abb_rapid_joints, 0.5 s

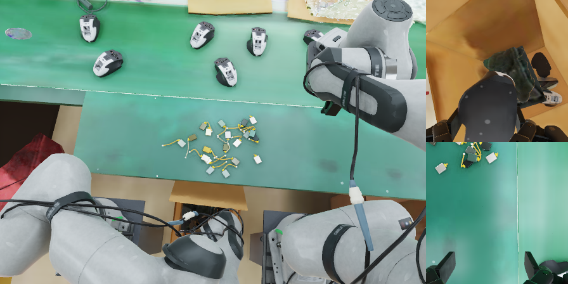R joints 18 -22 -23 -155 -12 134 -83, 382 -334 192, 0 0 -100, 100 -4 0, 89. L joints -116 76 14 -119 30 168 -113, 25 -2 -306, 44 25 -86, -37 -83 -43, 72. Camera -28 -47 975, 31 2 -95, 8 -100 0
T_ROB_R: MoveAbsJ [18.4,-22.1,-23.1,-155.0,-12.2,133.7,-83.1], vmax, fine, tool0;
T_ROB_R: g_MoveTo 89.2;
T_ROB_L: MoveAbsJ [-115.7,75.5,13.6,-118.5,29.7,168.3,-112.7], vmax, fine, tool0;
T_ROB_L: g_MoveTo 72.5;

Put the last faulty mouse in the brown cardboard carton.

T_ROB_R: MoveAbsJ [18.4,-22.1,-23.1,-155.0,-12.2,133.8,-83.1], vmax, fine, tool0;
T_ROB_R: g_MoveTo 88.9;
T_ROB_L: MoveAbsJ [-115.5,76.3,13.5,-117.3,29.9,166.0,-111.4], vmax, fine, tool0;
T_ROB_L: g_MoveTo 45.3;
